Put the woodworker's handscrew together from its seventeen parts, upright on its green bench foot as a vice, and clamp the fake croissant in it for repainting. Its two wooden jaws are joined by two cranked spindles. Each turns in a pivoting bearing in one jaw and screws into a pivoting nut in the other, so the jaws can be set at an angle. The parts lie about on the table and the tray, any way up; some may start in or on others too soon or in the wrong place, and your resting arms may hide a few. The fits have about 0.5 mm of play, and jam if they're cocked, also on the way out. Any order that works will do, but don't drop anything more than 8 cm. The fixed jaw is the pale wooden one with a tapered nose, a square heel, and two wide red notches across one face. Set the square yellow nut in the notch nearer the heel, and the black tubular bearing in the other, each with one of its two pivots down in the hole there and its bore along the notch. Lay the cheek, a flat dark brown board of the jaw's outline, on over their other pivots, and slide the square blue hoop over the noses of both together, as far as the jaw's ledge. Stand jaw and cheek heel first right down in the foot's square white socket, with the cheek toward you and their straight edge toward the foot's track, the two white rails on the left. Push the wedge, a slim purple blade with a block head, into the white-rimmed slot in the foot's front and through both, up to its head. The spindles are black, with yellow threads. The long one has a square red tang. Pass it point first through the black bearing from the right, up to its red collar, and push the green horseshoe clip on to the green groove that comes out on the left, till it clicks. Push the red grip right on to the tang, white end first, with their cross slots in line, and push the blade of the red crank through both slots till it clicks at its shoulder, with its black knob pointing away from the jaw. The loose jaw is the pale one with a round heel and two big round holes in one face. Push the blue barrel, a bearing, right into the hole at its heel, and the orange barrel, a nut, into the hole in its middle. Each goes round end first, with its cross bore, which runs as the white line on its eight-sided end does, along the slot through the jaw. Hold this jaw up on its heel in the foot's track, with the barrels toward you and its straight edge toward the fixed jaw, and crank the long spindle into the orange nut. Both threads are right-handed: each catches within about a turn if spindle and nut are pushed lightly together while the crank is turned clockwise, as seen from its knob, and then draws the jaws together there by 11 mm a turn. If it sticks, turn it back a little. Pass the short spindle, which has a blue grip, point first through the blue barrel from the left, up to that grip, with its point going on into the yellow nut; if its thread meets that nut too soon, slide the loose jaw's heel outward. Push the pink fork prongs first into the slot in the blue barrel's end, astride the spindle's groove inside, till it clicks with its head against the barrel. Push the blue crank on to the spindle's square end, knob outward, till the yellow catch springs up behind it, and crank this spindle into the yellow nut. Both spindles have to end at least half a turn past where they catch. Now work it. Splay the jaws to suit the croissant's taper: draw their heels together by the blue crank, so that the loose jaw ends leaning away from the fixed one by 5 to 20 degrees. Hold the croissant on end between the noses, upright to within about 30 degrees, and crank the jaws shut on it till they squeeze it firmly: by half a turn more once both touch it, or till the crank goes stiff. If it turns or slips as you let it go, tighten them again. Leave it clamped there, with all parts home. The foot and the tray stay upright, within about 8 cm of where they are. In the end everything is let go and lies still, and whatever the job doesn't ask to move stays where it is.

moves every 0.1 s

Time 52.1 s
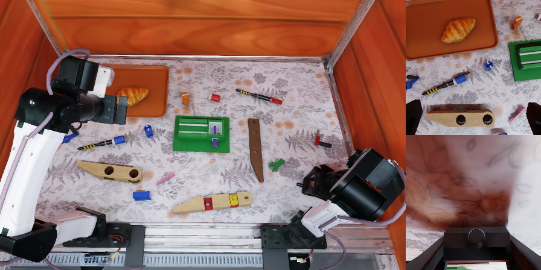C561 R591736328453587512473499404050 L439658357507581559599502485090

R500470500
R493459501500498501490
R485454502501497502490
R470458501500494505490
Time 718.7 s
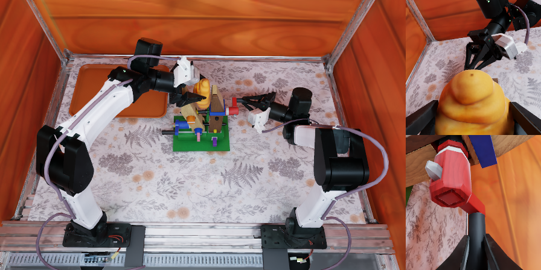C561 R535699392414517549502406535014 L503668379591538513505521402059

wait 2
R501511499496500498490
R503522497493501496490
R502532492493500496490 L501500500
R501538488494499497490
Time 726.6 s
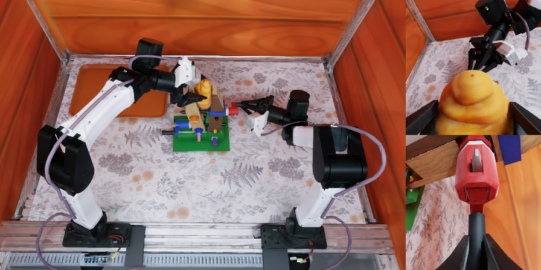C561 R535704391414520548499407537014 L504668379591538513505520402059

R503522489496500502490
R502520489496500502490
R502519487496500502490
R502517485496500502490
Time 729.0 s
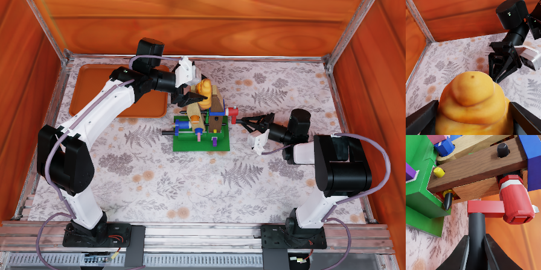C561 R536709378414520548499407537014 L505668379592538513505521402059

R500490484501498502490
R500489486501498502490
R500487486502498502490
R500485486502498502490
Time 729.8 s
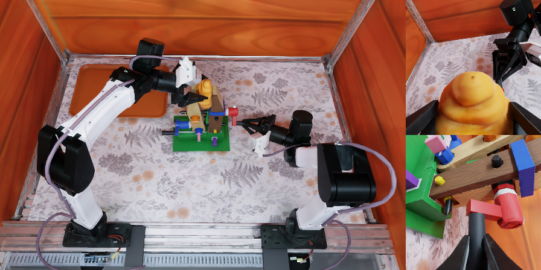C561 R536707375414521547499408539014 L505668379592538513505521402059

R500477493506498502490
R500475494507498502490
R501473495508498502490
R501471496509498502490
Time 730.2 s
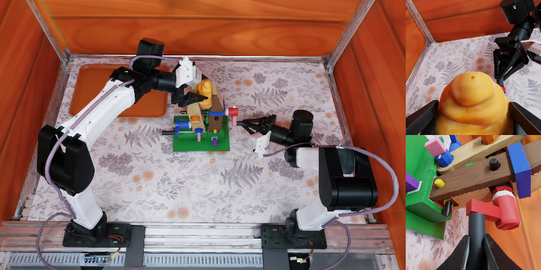C561 R536706374415522547499408540014 L505668379592538512505521402059

R501470497510498502490
R500468498511498502490
R500468499511498502490
R500465499511498502490
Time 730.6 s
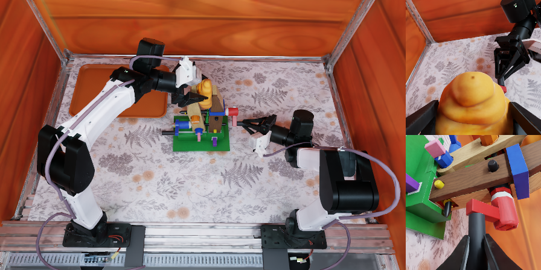C561 R536705373415522547499409541014 L505668379592538512505521402059

R501463499510499502490
R501463499510499502490
R500467499510498503490
R500500500500500500490
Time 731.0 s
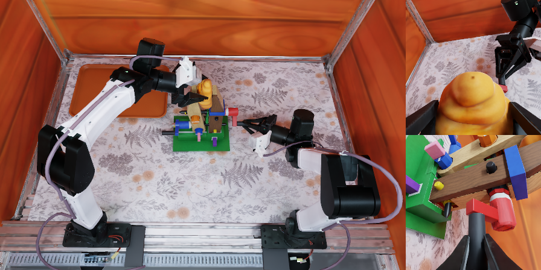C561 R536704373415524548498409542014 L505668379592538512504521402059

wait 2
R502498501
R502498501
R502498501 L499501500499500501528
L500501500499500501528
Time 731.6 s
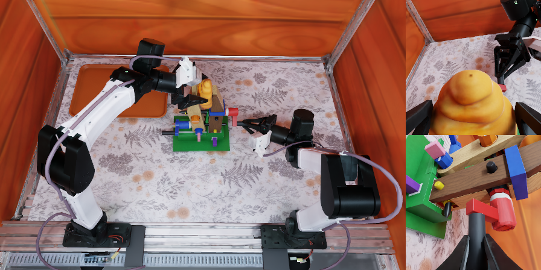C561 R536704373415524548498409542014 L505668378591539512504519402078

L500500500500500500516
L501497503
L501496503
L501496503
L501496503
L501496503
L501496503
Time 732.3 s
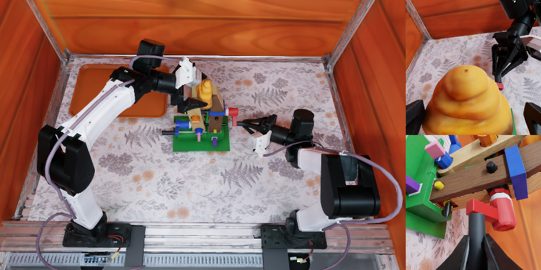C561 R536704373415524548498409542014 L505669378591540511504518402086

L501496503
L501497503
L501498502
hold
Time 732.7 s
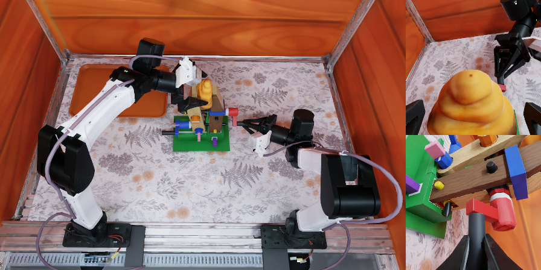C561 R536704373415524548498409542014 L505668379591538512504520402086

hold
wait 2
L495499499
L490496498
L478491496
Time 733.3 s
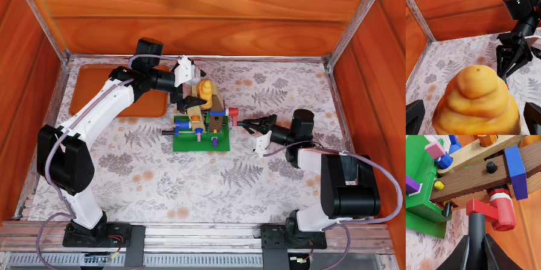C561 R536704373415524548498409542014 L504668380591538513505521402086

L468486492
L460486485498500500500
L456485477498499498500
L467486472
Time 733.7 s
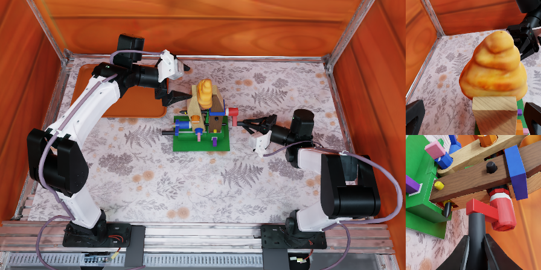C561 R536704373415524548498409542014 L491665383590538519511522403086

L468498468497498497500
L468510469495495496500
L463518470494492495500
L461512476496489494500
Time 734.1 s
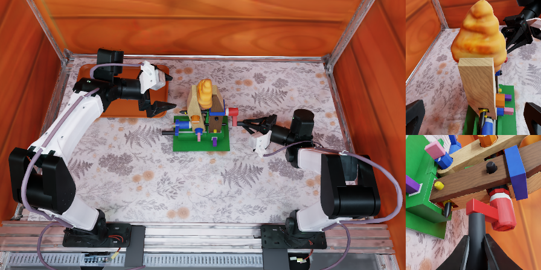C561 R536704373415524548498409542014 L479670376589537525520517404086

L464507478498489493500
L465506478499488492500
L476504481499492493500
L476506482498492493500
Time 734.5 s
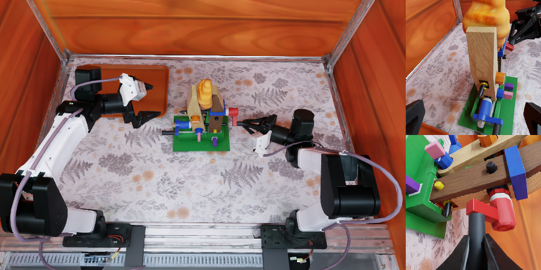C561 R536704373415524548498409542014 L467673372587534537534515407086

L474507482498492493500
L466513479497489493500
L476508481498493494500
L477508481498493494500
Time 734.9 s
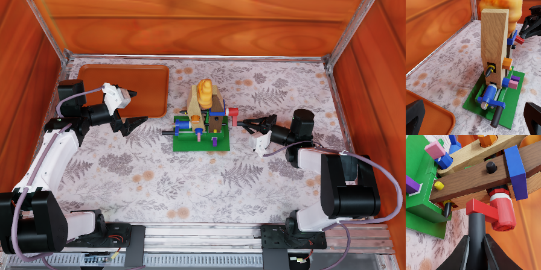C561 R536704373415524548498409542014 L456677370583531547546512412086

L475510480498492493500
L467516477497490493500
L478511480497493494500
L483509481498495494500
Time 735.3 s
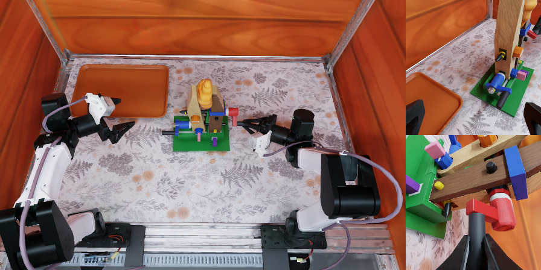C561 R536704373415524548498409542014 L445681367577528557557509419086

L486510482498496494500
L484512481497495494500
L486510483497496494500
L491508484498497495500
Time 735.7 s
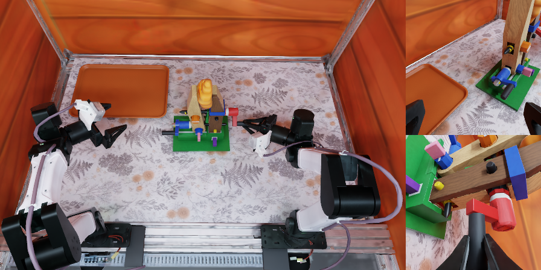C561 R536704373415524548498409542014 L438683365573526563564506424086

L496507484498499495500
L499508485498500496500
L500507486499500496500
L499508486498500496500
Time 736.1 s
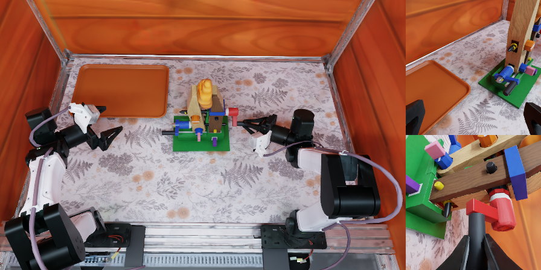C561 R536704373415524548498409542014 L435684363571525566567504426086

L499508486498500496500
L499507486499500497500
L502507486498501497500
L505507487498502497500
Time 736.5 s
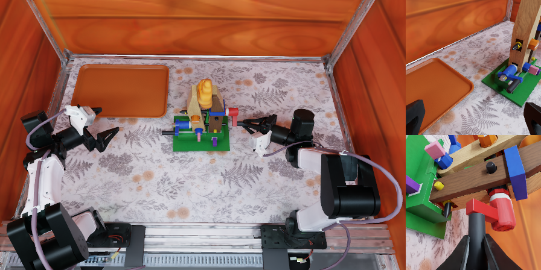C561 R536704373415524548498409542014 L432685363569524568569504428086

L507507487498502497500
L508507487498502497500
L508507488498502497500
L507505489498502497500
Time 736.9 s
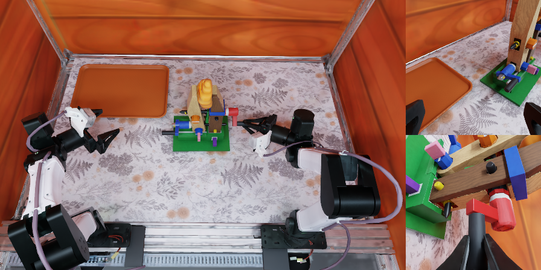C561 R536704373415524548498409542014 L433685362570524567569503428086

L506504491498502498500
L504503494
L503504495
L502504497
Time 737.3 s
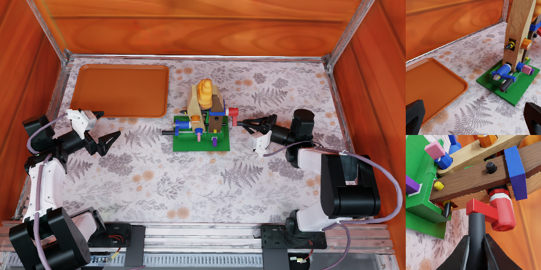C561 R536704373415524548498409542014 L434686360571523566568502427086

L501502498
hold
hold
hold
